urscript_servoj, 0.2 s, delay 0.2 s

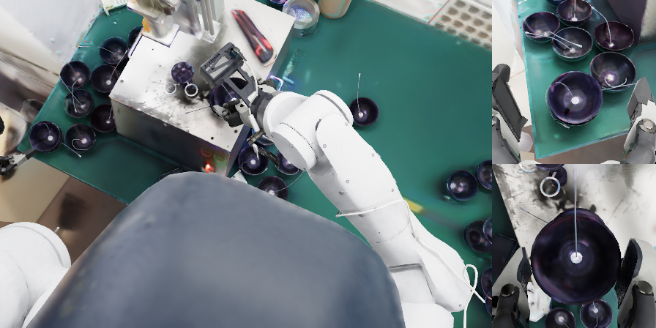R joints -27 -78 30 -99 -34 2 69, 402 149 271, 22 67 -71, 94 -34 -2, 79. L joints 153 -42 -114 -72 61 -36 58, 147 577 125, 92 -24 -31, -25 -97 0, 96. Camera 169 8 978, 17 8 -98, 44 -90 0
servoj([-0.4729, -1.3624, 0.5150, -1.7221, -0.5949, 0.0269, 1.2114]) # right
rq_move(87) # right
servoj([2.6635, -0.7303, -1.9981, -1.2546, 1.0655, -0.6284, 1.0077]) # left
rq_move(52) # left

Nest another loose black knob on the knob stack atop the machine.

servoj([-0.4878, -1.4111, 0.4717, -1.6256, -0.6306, 0.0041, 1.1428]) # right
rq_move(173) # right
rq_move(51) # left
